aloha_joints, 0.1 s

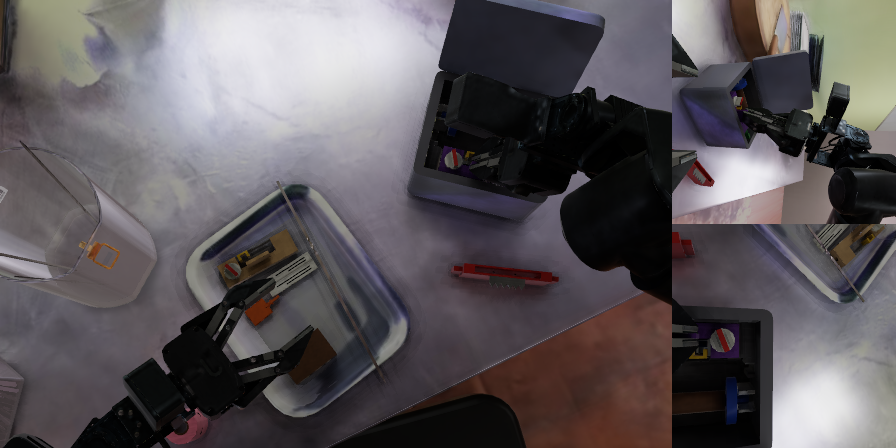R joints -13 -39 33 -123 23 75 68, 395 -200 123, 19 32 -93, 87 -49 1, 4. L joints 15 58 -34 -124 29 -7 -17, 290 55 192, 40 -90 -18, -91 -41 0, 53. Camera 206 25 1006, 19 -5 -98, -26 -97 0
[0.264, 1.009, -0.601, -2.156, 0.508, -0.121, -0.299, 0.50, -0.233, -0.679, 0.569, -2.146, 0.405, 1.303, 1.191, 0.04]

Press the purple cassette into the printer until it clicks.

[0.264, 1.009, -0.601, -2.156, 0.508, -0.121, -0.299, 0.51, -0.214, -0.661, 0.556, -2.128, 0.436, 1.278, 1.204, 0.00]
